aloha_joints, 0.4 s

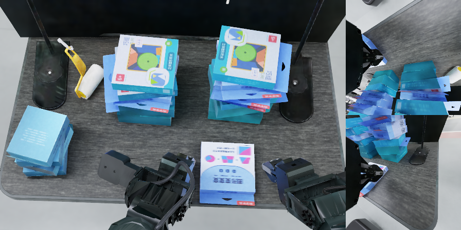R joints 7 -24 20 -101 -114 -3 -45, 447 -169 56, 59 27 -76, -73 -22 -64, 0. L joints -23 22 -70 -95 131 -42 38, 453 4 56, 58 -29 -76, 72 -25 64, 0. Camera 163 29 907, 42 1 -91, 2 -100 0
[-0.402, 0.391, -1.229, -1.658, 2.285, -0.730, 0.659, 0.00, 0.127, -0.419, 0.342, -1.757, -1.983, -0.048, -0.782, 0.00]

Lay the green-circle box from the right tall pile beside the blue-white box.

[-0.453, 0.414, -1.219, -1.737, 2.272, -0.751, 0.758, 0.00, 0.104, -0.426, 0.319, -1.841, -1.995, -0.067, -0.887, 0.00]
